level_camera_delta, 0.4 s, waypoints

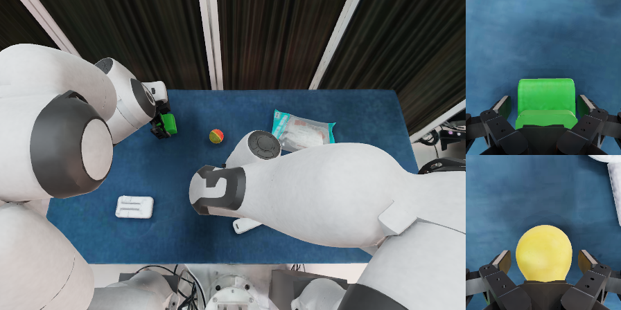R -20 810 217, -24 97 1, -5 0 -100, 85. L -239 839 440, 23 97 6, 24 0 -97, 85. Camera 857, 0 93 36, 100 1 0

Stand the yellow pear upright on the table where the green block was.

R500500500500500500501 L501494496500500500501
